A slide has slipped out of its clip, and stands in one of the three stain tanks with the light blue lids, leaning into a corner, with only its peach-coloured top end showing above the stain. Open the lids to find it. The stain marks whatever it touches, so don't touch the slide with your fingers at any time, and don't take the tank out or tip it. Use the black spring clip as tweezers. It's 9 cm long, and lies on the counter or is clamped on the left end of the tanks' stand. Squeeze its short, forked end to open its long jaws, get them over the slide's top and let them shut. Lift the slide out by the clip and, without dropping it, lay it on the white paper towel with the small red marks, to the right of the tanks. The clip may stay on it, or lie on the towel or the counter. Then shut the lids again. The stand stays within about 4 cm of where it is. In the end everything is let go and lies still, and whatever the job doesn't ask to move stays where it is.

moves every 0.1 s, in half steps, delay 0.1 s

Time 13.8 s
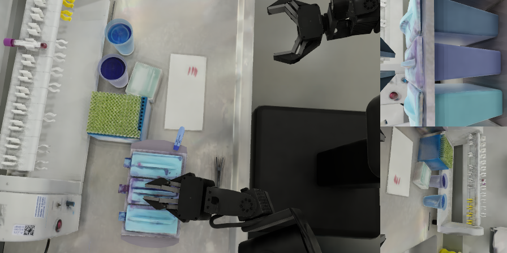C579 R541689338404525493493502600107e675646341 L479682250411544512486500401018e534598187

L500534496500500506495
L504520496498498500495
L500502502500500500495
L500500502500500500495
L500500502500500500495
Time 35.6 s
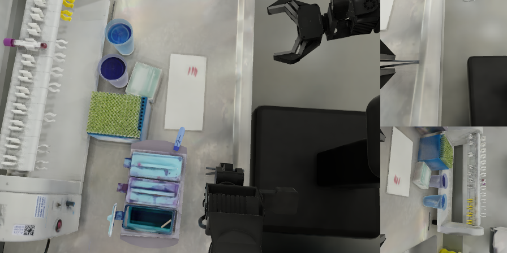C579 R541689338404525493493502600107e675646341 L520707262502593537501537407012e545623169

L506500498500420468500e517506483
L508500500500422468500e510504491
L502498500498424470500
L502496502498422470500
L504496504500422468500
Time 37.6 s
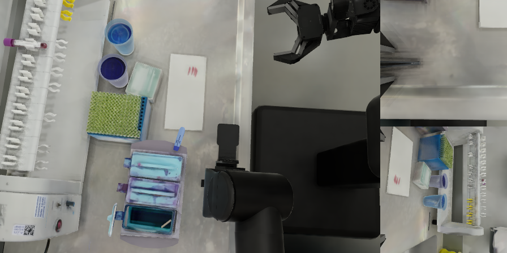C579 R541689338404525493493502600107e675646341 L519720256501600508600500493031e537636184

hold
L498476500508500500511
L498452496514500499511
L493456488524498499507
L493474486532498500500
L497488476534498498500e564474417
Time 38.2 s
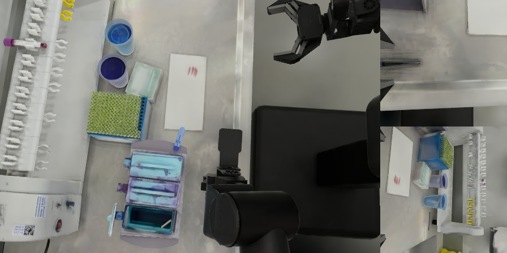C579 R541689338404525493493502600107e675646341 L518713257502597522600500493041e541632176

L501494474534498498500e568480425
L497494472532498498500
L499496474532498496500
L499502474532496496500
L499506474534496496500
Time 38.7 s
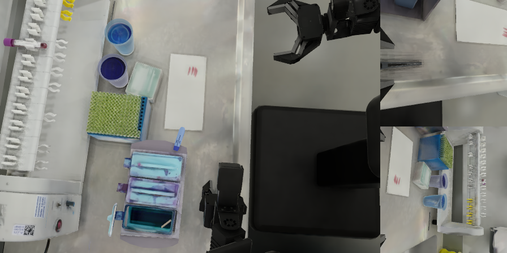C579 R541689338404525493493502600107e675646341 L518710253504585552600501492041e557629159

L501508474534498496500
L501510472532498496500
L503512476532498496500
L503514476532498496500
L503516478530498496500
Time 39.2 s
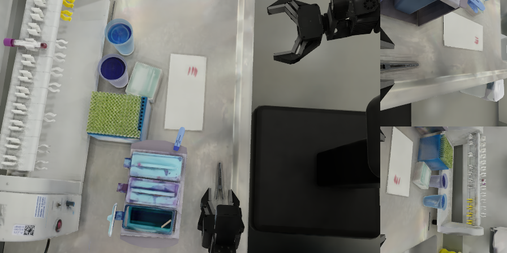C579 R541689338404525493493502600107e675646341 L517709249505564577600501493041e567632154

L503518478528498495500
L505516484520500495500
L505516486520500495500
L503508488526500497500
L503514486520500497500
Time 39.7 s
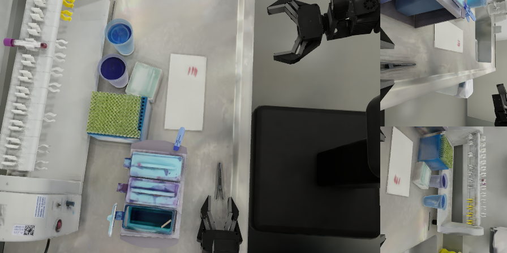C579 R541689338404525493493502600107e675646341 L517710246506543590600501493041e568637155

L504514492508500496500
L504508500
hold
hold
hold
L503516512498498500489
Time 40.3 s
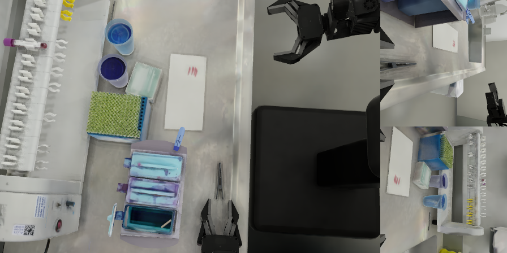C579 R541689338404525493493502600107e675646341 L517711245506537593600500493041e568641157

L505530526498494500489
L508530530500496498490
L509526526500498498495
L503516514500500500478
L502506504500500500480
